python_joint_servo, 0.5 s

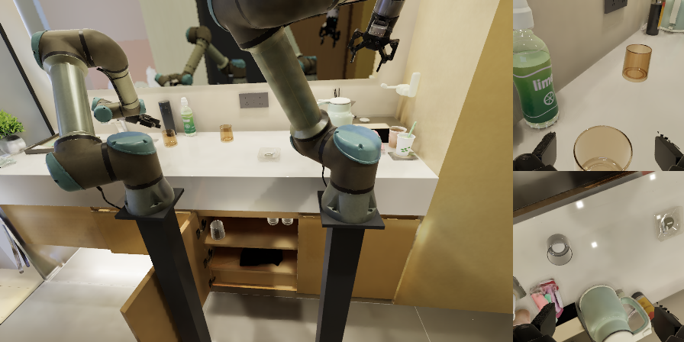R joints 39 -121 116 -94 -68 -27, 376 -397 432, 38 15 -91, 31 91 28, 88. L joints 121 -42 86 -134 -150 -89, 646 582 136, 43 -75 -50, -86 -50 1, 88. Camera -611 -147 574, 86 14 -50, 13 -99 -6
right.servo_j([0.683, -2.112, 2.022, -1.632, -1.180, -0.473])
right.gripper.move(0.088)
left.servo_j([2.106, -0.726, 1.499, -2.342, -2.619, -1.551])
left.gripper.move(0.088)

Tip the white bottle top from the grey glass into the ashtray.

right.servo_j([0.556, -1.958, 2.099, -1.598, -1.092, -0.190])
left.servo_j([2.161, -0.829, 1.446, -2.098, -2.617, -1.442])
left.gripper.move(0.087)
